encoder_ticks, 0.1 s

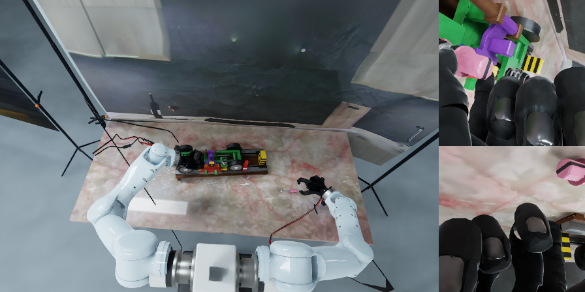R joints -69 -29 43 -50 -40 -39 -31, 440 -431 68, 3 62 -78, -100 -2 -5, 33, tips -35 -119 202, -9 -162 191, -6 -127 125, 12 -123 117, 18 -112 91. L joints 44 -45 -38 -82 135 -27 54, 516 117 183, 45 -13 -88, -10 -99 10, 30, tips -10 127 211, 7 154 200, 4 121 123, 13 120 110, 29 119 94. Camera -91 -23 1274, 54 3 -84, 5 -100 0
1266,1719,2537,1474,1588,1609,1700,33,-35,-119,202,-9,-162,191,-6,-127,125,12,-123,117,18,-112,91,2552,1538,1621,1119,3580,1739,2668,30,-10,127,211,7,154,200,4,121,123,13,120,110,29,119,94

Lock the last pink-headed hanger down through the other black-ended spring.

1263,1718,2538,1474,1592,1612,1699,32,-35,-119,202,-9,-163,191,-7,-127,124,12,-123,117,18,-112,91,2552,1538,1621,1119,3580,1739,2668,31,-10,128,210,7,154,199,4,121,123,13,120,110,28,119,94
